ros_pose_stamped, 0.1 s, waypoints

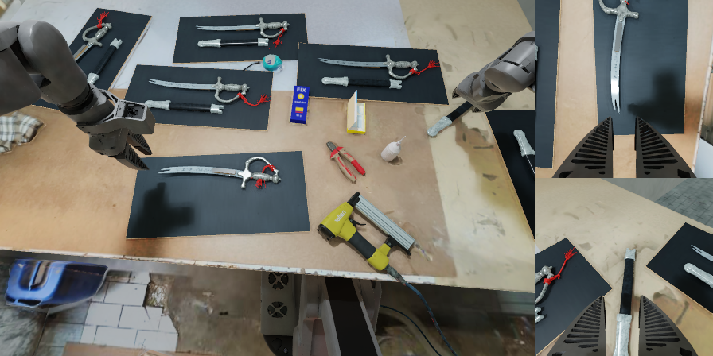R 702 -354 93, 41 -38 -83, -72 -70 -3, 58. L 471 551 141, 0 0 -100, -100 -4 0, 37. Camera 190 215 719, 38 3 -93, 3 -100 -2
right_pose: {position: {x: 0.7020, y: -0.3538, z: 0.0932}, orientation: {x: 0.879, y: -0.377, z: 0.275, w: 0.098}}
right_gripper: {position: 0.0578}
left_pose: {position: {x: 0.4705, y: 0.5515, z: 0.1413}, orientation: {x: -0.722, y: 0.692, z: -0.001, w: 0.002}}
left_gripper: {position: 0.0366}

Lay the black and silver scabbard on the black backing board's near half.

right_pose: {position: {x: 0.7041, y: -0.3598, z: 0.0832}, orientation: {x: 0.877, y: -0.386, z: 0.270, w: 0.097}}
right_gripper: {position: 0.0585}
left_pose: {position: {x: 0.4704, y: 0.5510, z: 0.1409}, orientation: {x: -0.722, y: 0.692, z: -0.001, w: 0.001}}
left_gripper: {position: 0.0385}
